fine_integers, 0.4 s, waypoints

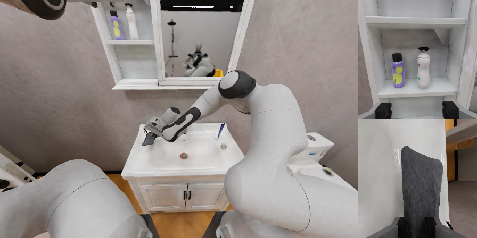R 509 188 64, 10 57 -81, 8 81 58, 16. L 461 281 745, 96 -5 -26, -5 -100 1, 55. Camera -98 25 612, 83 -3 -55, -3 -100 0
50947,18803,6431,1610,29189,9332,1590,46094,28085,74486,24607,-599,18918,5529

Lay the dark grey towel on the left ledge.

55292,22128,1730,2409,28768,10100,0,46094,28085,74486,24594,-603,18916,5611
